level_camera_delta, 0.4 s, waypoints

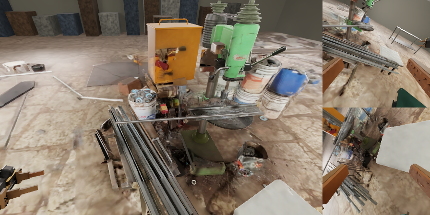R 508 447 19, 10 62 78, 61 58 -54, 72. L -351 423 242, 89 18 42, 46 -41 -79, 72. Base. Camera 622, 1 57 82, 100 -2 0

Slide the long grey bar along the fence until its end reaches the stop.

R500500500 L500500500 B519503494
